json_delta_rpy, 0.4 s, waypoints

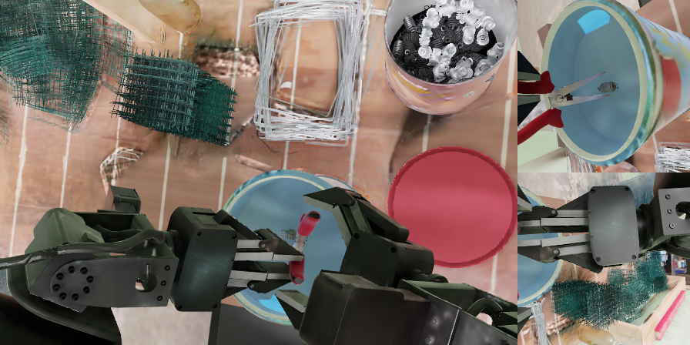R 232 -72 276, 13 83 -54, 99 -15 0, 87. L 210 -53 249, -3 -66 -75, 97 -19 13, 15. Camera 296 -152 703, 0 29 -96, 13 -95 -29

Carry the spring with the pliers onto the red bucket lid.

{"right": {"position": {"x": -1.3, "y": -2.8, "z": -5.8}, "grip": 0.68}, "left": {"rotation": {"roll": -0.1, "pitch": 0.0, "yaw": 0.0}, "grip": 0.00}}
